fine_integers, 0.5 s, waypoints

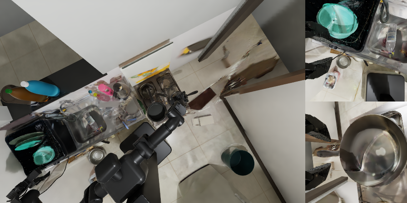R 30 -821 52, -14 -44 -89, 92 -38 4, 59. L 392 513 345, 10 -6 -99, -99 -7 -9, 39. Camera 136 -428 1480, 7 -6 -100, -68 -73 0
3020,-82116,5213,23246,15413,-5337,5932,39186,51316,34547,-22756,21230,-1690,3901

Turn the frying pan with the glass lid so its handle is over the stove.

1975,-83113,3454,22948,15985,-5805,6082,39188,51315,34537,-22759,21220,-1693,3990
